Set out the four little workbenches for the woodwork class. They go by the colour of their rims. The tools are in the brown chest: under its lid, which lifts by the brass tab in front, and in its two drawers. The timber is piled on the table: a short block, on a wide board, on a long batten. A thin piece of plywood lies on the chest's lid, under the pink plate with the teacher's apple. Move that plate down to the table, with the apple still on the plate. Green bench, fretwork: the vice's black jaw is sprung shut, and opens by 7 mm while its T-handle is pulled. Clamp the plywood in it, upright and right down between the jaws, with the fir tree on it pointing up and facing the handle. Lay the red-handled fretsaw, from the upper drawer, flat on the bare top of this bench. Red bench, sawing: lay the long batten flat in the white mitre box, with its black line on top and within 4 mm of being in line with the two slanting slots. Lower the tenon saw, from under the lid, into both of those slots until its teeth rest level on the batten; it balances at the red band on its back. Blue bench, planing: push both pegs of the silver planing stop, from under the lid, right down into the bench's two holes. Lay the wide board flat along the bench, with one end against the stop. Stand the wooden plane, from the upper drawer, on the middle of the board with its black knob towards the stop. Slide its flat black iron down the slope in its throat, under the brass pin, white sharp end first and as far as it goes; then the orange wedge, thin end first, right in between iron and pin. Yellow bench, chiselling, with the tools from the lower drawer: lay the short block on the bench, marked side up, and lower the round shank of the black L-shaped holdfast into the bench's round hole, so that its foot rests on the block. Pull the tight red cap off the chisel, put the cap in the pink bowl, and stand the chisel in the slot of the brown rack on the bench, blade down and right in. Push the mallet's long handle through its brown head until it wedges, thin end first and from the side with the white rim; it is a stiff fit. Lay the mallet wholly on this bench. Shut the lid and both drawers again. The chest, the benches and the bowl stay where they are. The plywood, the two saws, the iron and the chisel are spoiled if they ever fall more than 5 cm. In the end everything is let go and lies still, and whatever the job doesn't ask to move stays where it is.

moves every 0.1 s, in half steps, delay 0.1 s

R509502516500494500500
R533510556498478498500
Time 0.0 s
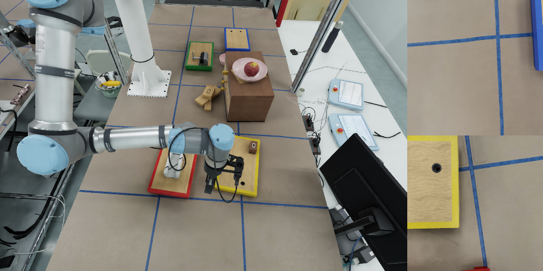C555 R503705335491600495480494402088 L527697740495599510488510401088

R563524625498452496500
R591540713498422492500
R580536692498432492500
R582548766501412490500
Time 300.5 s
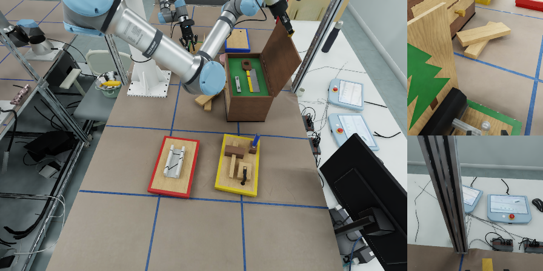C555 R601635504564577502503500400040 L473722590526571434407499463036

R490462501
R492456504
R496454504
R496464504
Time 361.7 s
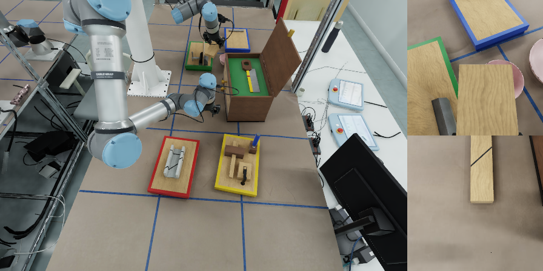C555 R501731447501598521600500494062 L517701571516589543591504458067

L645604673496474500490
L664614724494468500490
L619582672494476500490
L634590725492472500490
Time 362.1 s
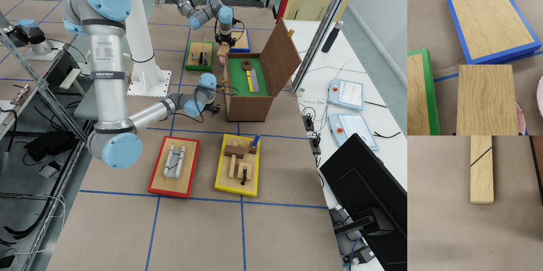C555 R501731447501598521600500494062 L536714593511590543595503469067

L597566675494478500490
L610574730492474500490
L580556680494480500490
L586562730490476499490
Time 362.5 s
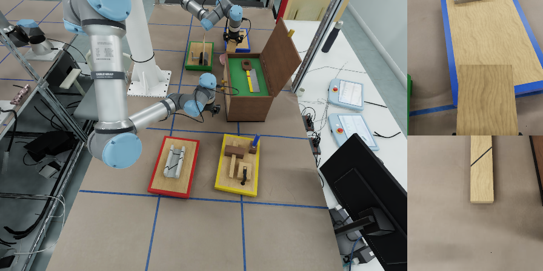C555 R501731447501598521600500494062 L549723617506591541598502480067

L582560760488474499490
L563548715490478499490
L554544723490478499490
L539536704492482498490
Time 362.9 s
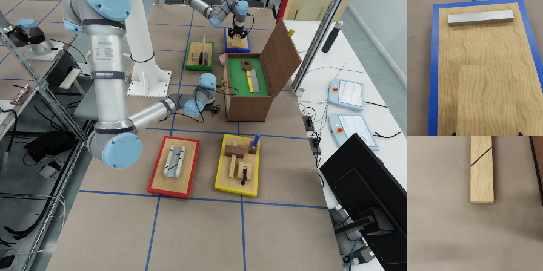C555 R501731447501598521600500494062 L559730644503593538599501489066

L527528669492484498490
L516520621494490498490
L508512574496494500490
L504508540
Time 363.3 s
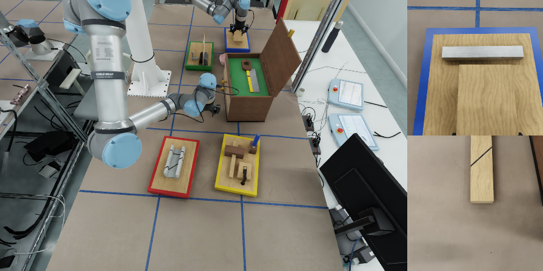C555 R501731447501598521600500494062 L563733665501594535600500496066

L501506520
L501504510
L500504504
hold
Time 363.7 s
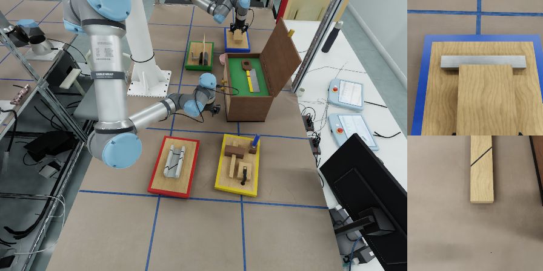C555 R501731447501598521600500494062 L563734668500594534600501497066

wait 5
L500506498
L500510500
L500514500
L500516498
L498516498
